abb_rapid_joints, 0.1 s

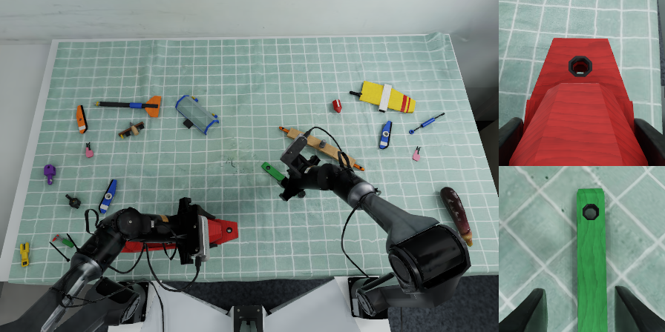R joints 24 94 -45 33 22 -53, 301 -109 58, 30 37 -88, 76 -65 -2, 37. L joints -24 62 -31 -52 50 92, 141 88 140, 6 -66 -75, -100 -8 0, 58. Camera 6 0 928, 36 -1 -93, -2 -100 0
T_ROB_R: MoveAbsJ [23.9,94.1,-45.2,33.1,22.0,-53.3], vmax, fine, tool0;
T_ROB_R: g_MoveTo 37.3;
T_ROB_L: MoveAbsJ [-23.7,62.3,-31.1,-52.1,50.0,91.6], vmax, fine, tool0;
T_ROB_L: g_MoveTo 58.0;

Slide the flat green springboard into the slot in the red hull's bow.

T_ROB_R: MoveAbsJ [23.6,94.7,-44.7,36.3,19.6,-56.6], vmax, fine, tool0;
T_ROB_R: g_MoveTo 38.3;
T_ROB_L: g_MoveTo 45.3;
